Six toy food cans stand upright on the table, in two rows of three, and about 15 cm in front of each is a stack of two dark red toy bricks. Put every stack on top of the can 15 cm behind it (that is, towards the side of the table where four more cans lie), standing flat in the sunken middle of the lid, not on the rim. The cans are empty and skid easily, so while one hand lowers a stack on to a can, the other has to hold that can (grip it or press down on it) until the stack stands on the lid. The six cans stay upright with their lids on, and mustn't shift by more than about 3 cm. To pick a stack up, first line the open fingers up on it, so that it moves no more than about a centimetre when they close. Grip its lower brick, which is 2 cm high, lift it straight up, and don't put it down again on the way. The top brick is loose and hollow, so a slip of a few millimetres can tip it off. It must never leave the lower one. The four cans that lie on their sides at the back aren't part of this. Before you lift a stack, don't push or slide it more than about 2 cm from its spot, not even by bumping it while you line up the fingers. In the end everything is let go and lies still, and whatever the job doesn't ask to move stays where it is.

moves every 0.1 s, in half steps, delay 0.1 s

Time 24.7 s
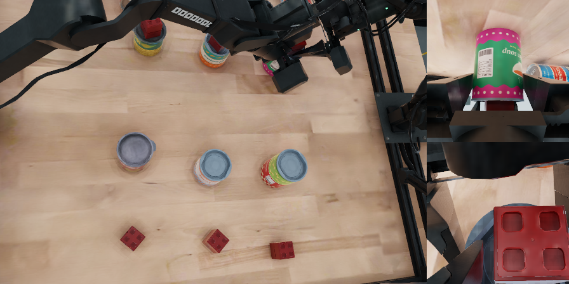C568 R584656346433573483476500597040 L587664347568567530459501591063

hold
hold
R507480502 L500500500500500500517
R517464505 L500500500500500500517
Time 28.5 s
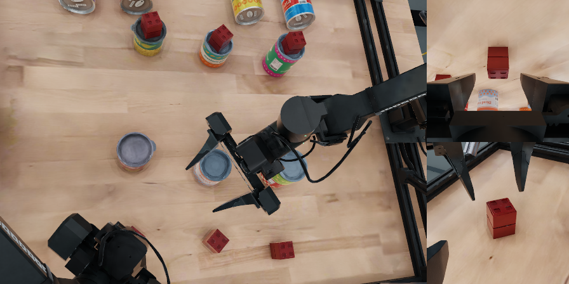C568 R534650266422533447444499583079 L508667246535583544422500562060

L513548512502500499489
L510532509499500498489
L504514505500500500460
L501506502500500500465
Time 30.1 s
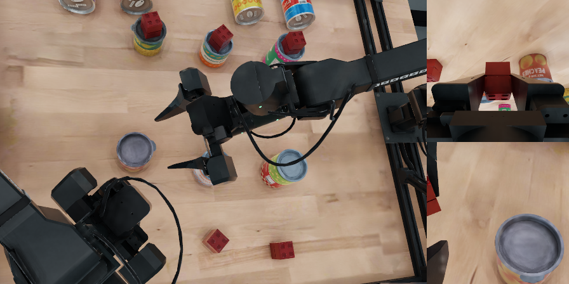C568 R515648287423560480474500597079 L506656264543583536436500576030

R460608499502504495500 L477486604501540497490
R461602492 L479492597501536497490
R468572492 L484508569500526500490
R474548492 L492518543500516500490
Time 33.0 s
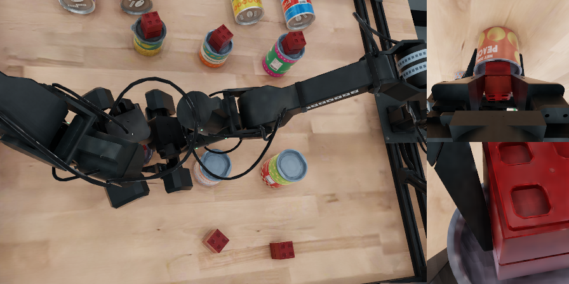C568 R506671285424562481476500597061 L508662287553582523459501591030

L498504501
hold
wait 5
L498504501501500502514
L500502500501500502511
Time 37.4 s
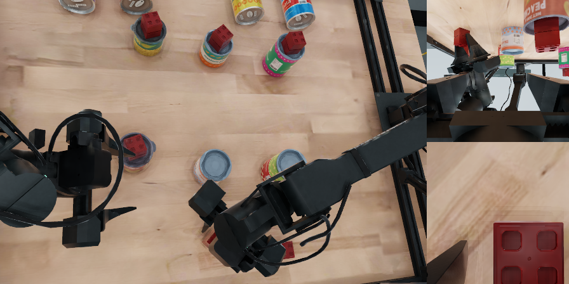C568 R548675246475593472425500566052 L508644269586551506493500600078

R497504499498500501465
R500498500501500502477
R500500500500500500486
R500500500500500500486
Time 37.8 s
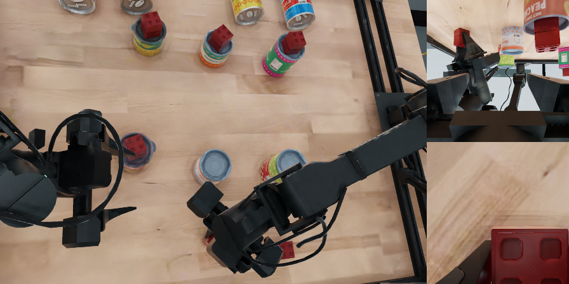C568 R548675246475592471425500566031 L508644269586551506493500600078

R498500501500500500486
R501482502 L518504502500484500500
R500460500 L537508502500468500500
R503434509 L557512505497450499500
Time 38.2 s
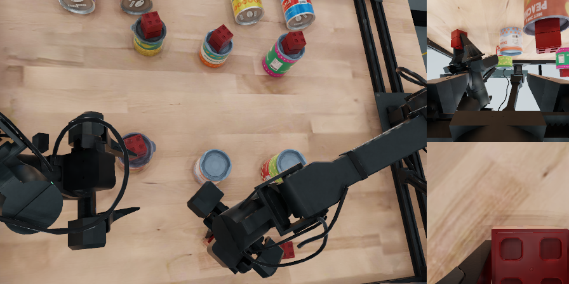C568 R548672246475593471425500566031 L511645269585551515482500598078

R505416520 L568516508498440501500
R507430557500504500490 L574518510500434500500
R510448588500506500490 L574520510500434500500
R515468607500508500490 L574522512499434498500
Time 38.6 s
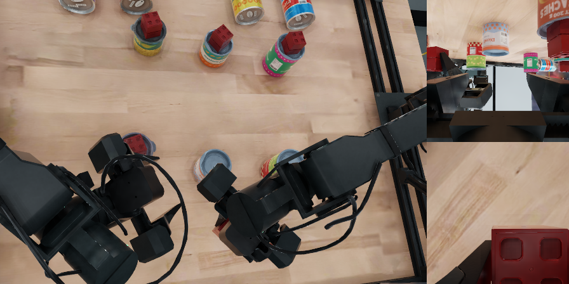C568 R549658256474592472427500568031 L525649271570551550442500582078

R516472607500506500490 L574526512500436500500
R515482603500506500490 L569532514501440502500
R512490595 L564536518498446501500
R509506567500504500490 L551558531500466500500
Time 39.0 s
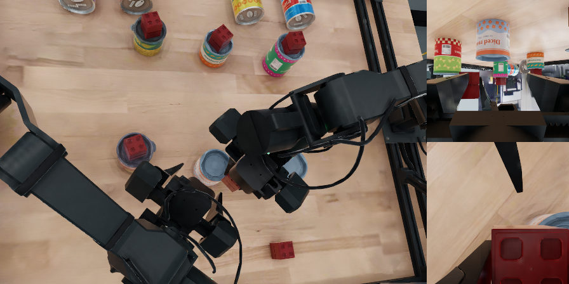C568 R551654277473592473430500571031 L539655274543551575413500550078

R506518540 L539580544500484500500
R503516516 L528574543
R502504506 L521554535
L510524518500500500472
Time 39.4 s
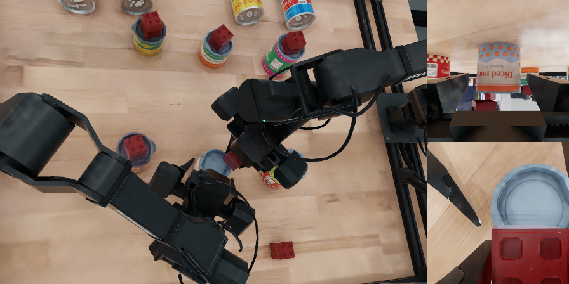C568 R552656283473592473431500572031 L546669282538551577410501543078

L502508506500500500472
L500498500500500500482
L500500500500500500491
L500500500500500500491
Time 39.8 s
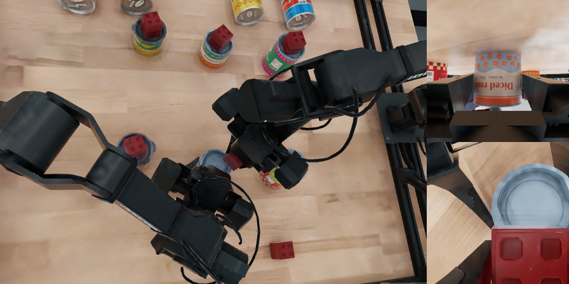C568 R552656282473592473430500572031 L546670283537551577410500544060

L500500500500500500491
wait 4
R479502495
R461504491
R462514490
R475522494
R488522496
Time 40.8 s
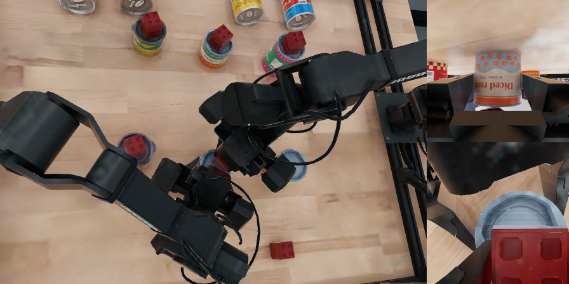C568 R546658281473592473430500572031 L546670283537551577410500544060

R495518498
R498514501
R498516501
R500514500
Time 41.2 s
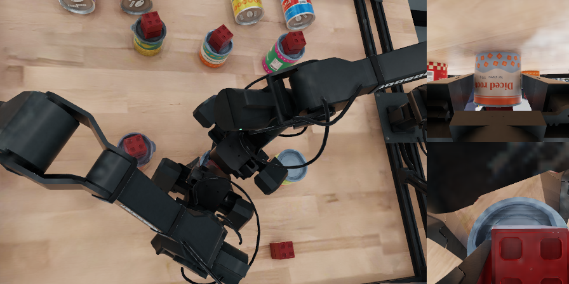C568 R545661280473592473430500572031 L546670283537551577410500544060

R500512500
R501508502
R501504502
R503506501
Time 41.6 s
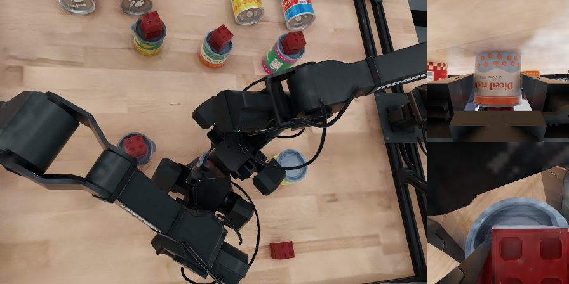C568 R545662280472592473430500572031 L546670283537551577410500543060

R503506501
R500504500
R502504499
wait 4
R500502500500500500514
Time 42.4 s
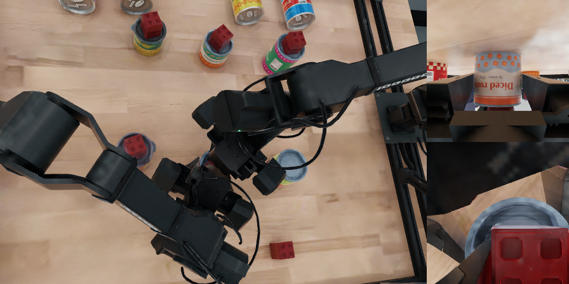C568 R545662280472592473430500572031 L546670283537551577410500543060

R500502500500500500511
R500502500500500500508
hold
hold
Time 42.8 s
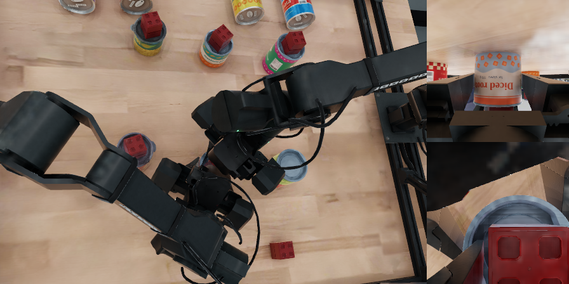C568 R545663281472592473430500572040 L546670283537551577410500543060

hold
R504478505 L500500500500500500520
R507458508 L500500500500500500520
R513428512500500500514 L500500500500500500514
R514408514501500502514
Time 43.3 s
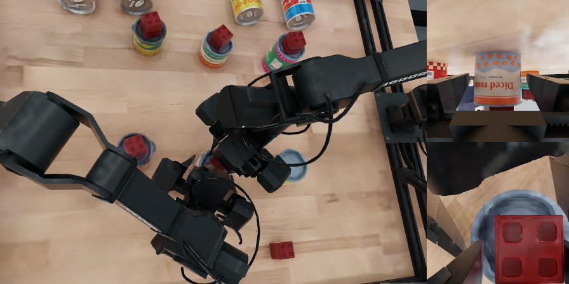C568 R547656282473592473430501572045 L546670283537551577410500543078

R523412505499504503515 L490476482
R527428493497508503507 L482452466
R545472465494520506500 L472418444
R560506441491530512500 L466400434
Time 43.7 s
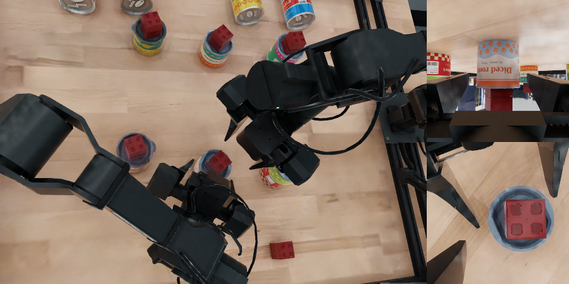C568 R553642280469591473435500576059 L543661276538551577410501544078

R565528426490534514500 L477404447498508501500
R565534426490534514500 L492420467498516501500
R563538427490534514500 L526454495497534503500
R564542429490534514500 L544476512495550504500
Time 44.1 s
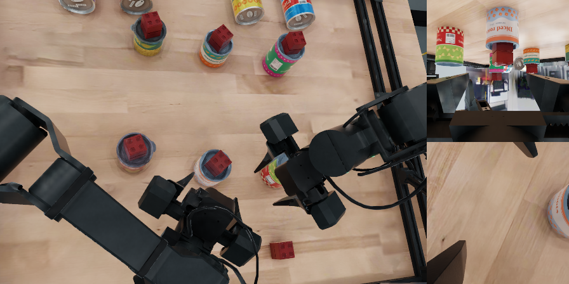C568 R566649265455586477454500589059 L541645269546552572415501553078

R564542429493534515500 L560490521494562506500
R564542429493534515500 L563494522494566506500
R559538433495532515500 L564498526496566508500
R554538436496530514500 L565500528498566507500
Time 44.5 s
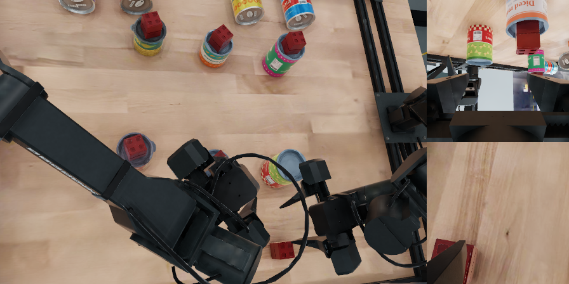C568 R579658250442580485475500597059 L554644273569558543447500585078

R542530451498524511500 L554500521498556505500
R530522464496518508500 L543504519499546504500
R513508483497508503500 L522500509499524503500
R504500492 L507502502501508502500
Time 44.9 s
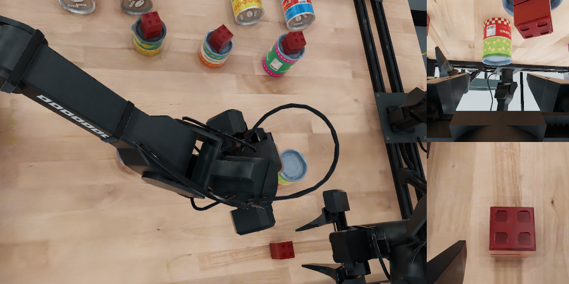C568 R586663243436576492488500599059 L563644278577561519476500597078

hold
hold
hold
hold
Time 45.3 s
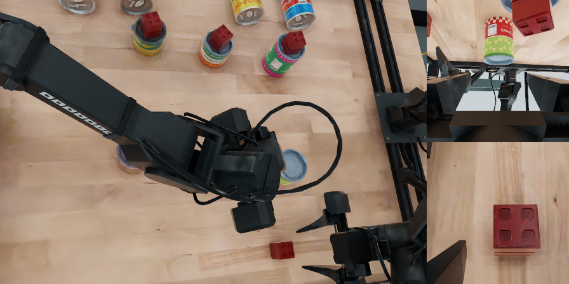C568 R586663243436576492488500599059 L562645277576562519476500597078

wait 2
R493514498
R485530499
R478546499
R474554499
R480544497503502501491
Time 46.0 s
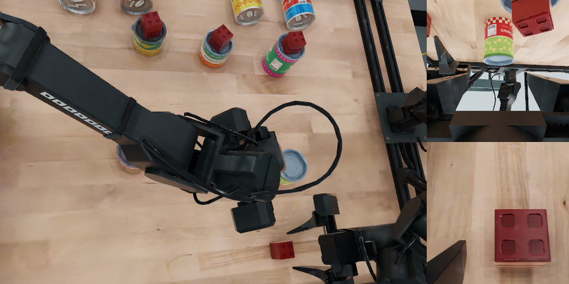C568 R582670242436576492488500599059 L562645277576562519476500597078

R485532499503502501491
R493514498500500500460
R496506501500500500465
R499502503500500500477
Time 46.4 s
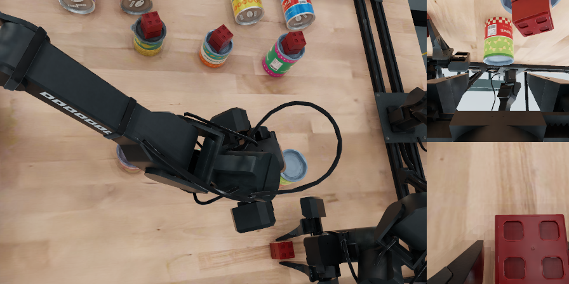C568 R580674242435576493488500599031 L562645277576562519476500597078

R501502502500500500486
R501502502500500500486
R501502502500500500486
R501480502
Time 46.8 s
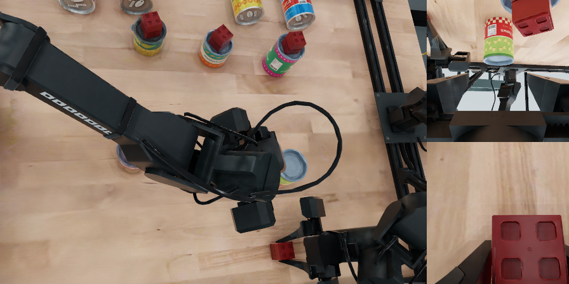C568 R580674242435576492488500599031 L562645277576562519476500597078

R501458502
R504430511 L519508506
R509414525 L538520510
R523422558500502500490 L560538515
